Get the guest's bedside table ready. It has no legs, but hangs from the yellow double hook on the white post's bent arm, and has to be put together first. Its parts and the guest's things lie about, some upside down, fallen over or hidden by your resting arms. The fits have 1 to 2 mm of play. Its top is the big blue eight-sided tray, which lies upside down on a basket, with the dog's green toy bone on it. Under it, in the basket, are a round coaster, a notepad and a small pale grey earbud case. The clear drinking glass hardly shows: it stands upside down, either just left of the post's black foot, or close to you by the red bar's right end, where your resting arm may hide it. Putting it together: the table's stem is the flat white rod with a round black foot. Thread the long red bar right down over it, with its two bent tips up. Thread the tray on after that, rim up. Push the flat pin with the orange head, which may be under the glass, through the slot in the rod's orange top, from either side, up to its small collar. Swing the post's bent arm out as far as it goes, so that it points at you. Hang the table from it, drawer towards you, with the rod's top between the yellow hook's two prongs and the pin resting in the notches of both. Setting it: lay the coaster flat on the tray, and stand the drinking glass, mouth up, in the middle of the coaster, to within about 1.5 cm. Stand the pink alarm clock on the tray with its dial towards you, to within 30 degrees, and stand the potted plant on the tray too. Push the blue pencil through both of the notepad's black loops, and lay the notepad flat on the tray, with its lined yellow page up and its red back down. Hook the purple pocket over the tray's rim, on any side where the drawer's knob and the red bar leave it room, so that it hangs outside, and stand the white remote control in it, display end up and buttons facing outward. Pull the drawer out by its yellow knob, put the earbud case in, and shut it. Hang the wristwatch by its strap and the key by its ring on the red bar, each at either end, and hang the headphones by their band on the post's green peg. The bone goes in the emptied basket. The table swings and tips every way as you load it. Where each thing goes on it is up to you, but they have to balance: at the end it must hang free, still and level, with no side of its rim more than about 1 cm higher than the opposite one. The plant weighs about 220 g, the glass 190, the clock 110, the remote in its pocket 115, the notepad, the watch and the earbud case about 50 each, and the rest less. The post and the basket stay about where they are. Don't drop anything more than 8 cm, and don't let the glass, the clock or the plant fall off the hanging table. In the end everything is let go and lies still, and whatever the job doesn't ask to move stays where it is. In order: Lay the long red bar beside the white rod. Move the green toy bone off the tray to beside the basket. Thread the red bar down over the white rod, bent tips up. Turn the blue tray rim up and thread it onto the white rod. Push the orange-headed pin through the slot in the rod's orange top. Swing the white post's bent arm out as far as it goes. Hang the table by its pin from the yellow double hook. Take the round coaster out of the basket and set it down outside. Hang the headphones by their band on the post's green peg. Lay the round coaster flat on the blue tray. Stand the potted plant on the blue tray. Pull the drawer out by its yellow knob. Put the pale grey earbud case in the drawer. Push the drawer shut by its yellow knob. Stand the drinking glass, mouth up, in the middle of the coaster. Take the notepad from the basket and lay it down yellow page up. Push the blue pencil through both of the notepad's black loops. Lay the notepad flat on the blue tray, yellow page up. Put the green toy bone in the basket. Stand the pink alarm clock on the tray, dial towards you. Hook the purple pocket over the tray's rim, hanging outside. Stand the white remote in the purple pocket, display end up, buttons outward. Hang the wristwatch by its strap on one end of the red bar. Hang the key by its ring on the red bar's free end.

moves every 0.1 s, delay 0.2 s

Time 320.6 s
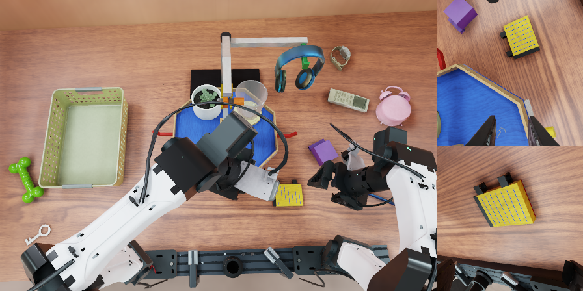C572 R564698280451587499574541447082 L520672284544590506464524410024

R506493505487530498500 L518522500505508515500
R521494502490526497500 L517526500505508516500
R536495499493523497500 L520526500506508517500
R535496500496517496500 L519522499505508514500
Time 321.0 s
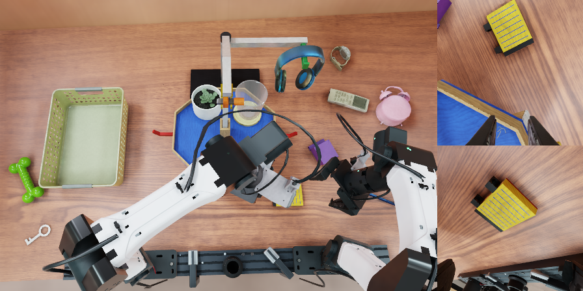C572 R565698279450587499555531422082 L525680284528596505454518413024

R539498500497514495500 L517524499505508515500
R543498497496513495500 L516522500505508515500
R548498496496513495500 L520523499505509515500
R549499494496512495500 L520527499504509516500
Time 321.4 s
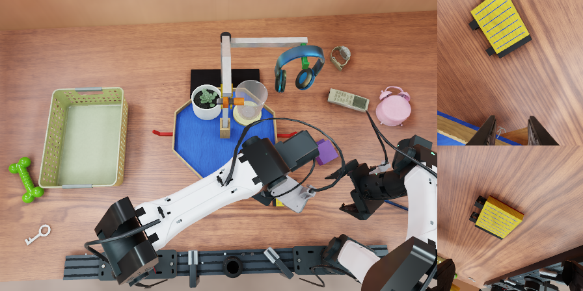C572 R574698278450587504538526411082 L531687283514599506446513417024

R550499493496512495500 L520527499505509516500
R549499492495512495500 L520526499505509515500
R549499492495512496460 L514530500504507512500
R550499491494513497460 L509534501504506508500
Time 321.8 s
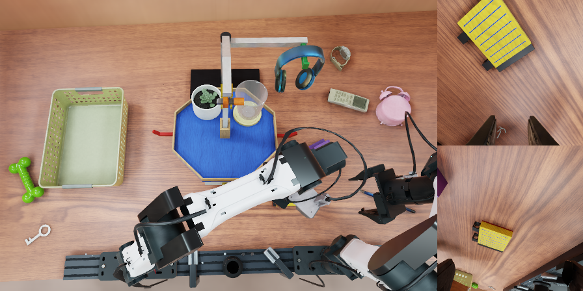C572 R590700276451587508520520404082 L539697282496600508437503422024

R549499490494513497476 L505535501503505507500
R549499489494513497494 L502525499502504505500
R549499489494513497500 L499518496501504505500
R549500489493513498500 L499510496501503503500
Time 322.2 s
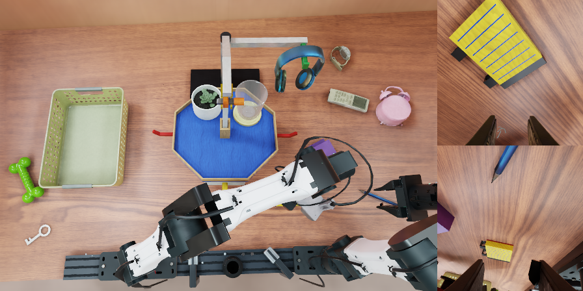C572 R604701274452587512503515401037 L541705283489599510435501424024

R549500488493514499500 L498509496501503502500
R549500487493516499500 L499509496500503502500
R548499487492516499500 L497509495500503503500
R546499487492516500500 L497507495500503503500
